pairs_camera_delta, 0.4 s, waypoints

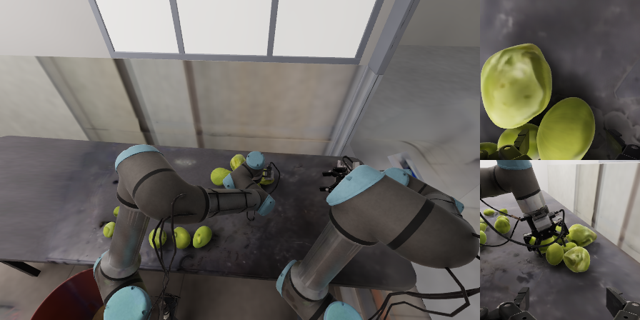R 368 97 971, -82 9 57, 38 -66 65, 87. L 70 133 1136, 2 44 90, -9 90 -44, 88. Camera 949, 1 -70 -71

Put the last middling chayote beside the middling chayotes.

R: position x=+0 y=+0 z=+0 | L: position x=+0 y=+5 z=+11 rotation rx=+0.0 ry=-0.2 rz=-0.2 grip=-1
